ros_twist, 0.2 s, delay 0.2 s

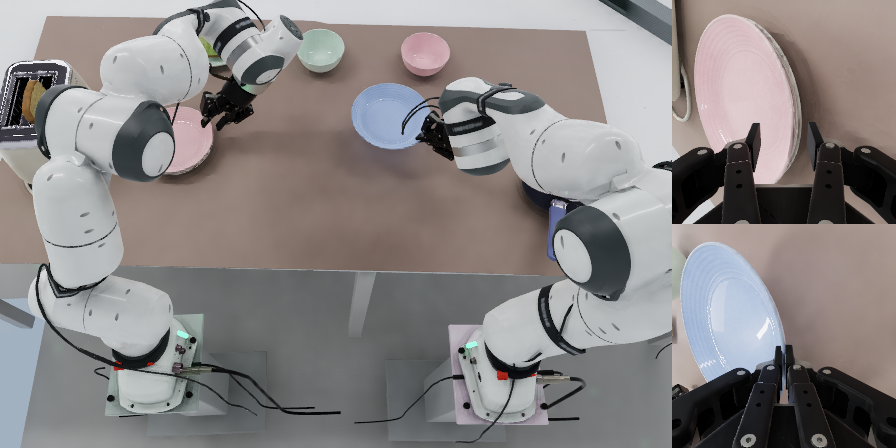R 478 -215 88, 44 50 -74, -49 -56 -67, 5. L 521 308 58, -21 63 -75, 26 -70 -66, 42. Camera -254 -12 1130, 43 0 -90, 3 -100 1

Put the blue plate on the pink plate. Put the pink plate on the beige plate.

right_twist: {linear: {x: -0.006, y: 0.143, z: 0.011}, angular: {x: 0.02, y: -0.02, z: 0.15}}
right_gripper: {position: 0.000}
left_twist: {linear: {x: 0.005, y: 0.015, z: 0.116}, angular: {x: 0.00, y: 0.00, z: 0.00}}
left_gripper: {position: 0.042}
